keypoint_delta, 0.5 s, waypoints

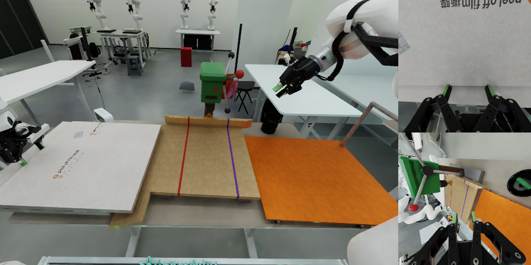R 346 300 673, -71 69 -13, 66 72 24, 41. L -639 512 467, 10 99 0, -3 0 -100, 82. Camera 576, 2 62 79, 100 -3 0

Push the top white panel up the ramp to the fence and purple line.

R489482434464421563444457518 L532501502499500498500500498
